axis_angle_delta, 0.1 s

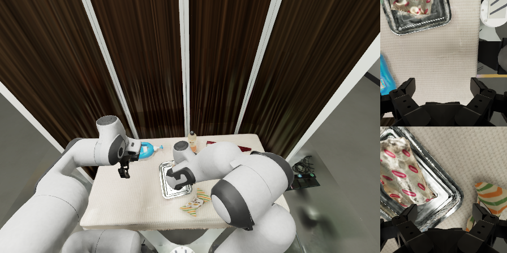R 368 -21 103, -1 -4 -100, -48 -88 4, 85. L 330 247 300, -1 -1 -100, -100 -1 1, 85. Camera -116 -49 1058, 70 0 -72, 0 -100 0

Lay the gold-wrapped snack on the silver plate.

right position: 2.7 1.8 -0.2; rotation: -0.14 0.06 0.99 6.1; gripper: 8.5
